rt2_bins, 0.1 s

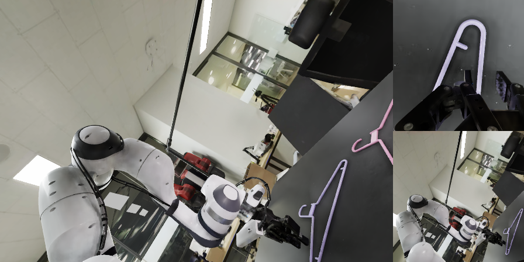R 391 105 40, -1 0 -100, -1 100 0, 32. Camera 21 -480 378, 68 71 19, 47 -23 -85

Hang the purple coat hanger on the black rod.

0 128 128 128 128 128 128 160
